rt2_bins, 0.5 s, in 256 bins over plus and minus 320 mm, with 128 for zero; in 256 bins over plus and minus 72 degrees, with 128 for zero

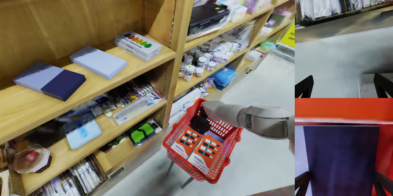R 401 -590 -606, -15 12 -98, 96 26 -11, 90. L 313 280 -546, 49 7 -87, -7 -99 -12, 83. Base. Head -34 50. Camera 182 17 373, 53 -36 -77, -56 -83 0

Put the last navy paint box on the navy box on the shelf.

0 128 128 139 125 127 129 1 128 128 128 128 128 128 21 128 128 128 128 128
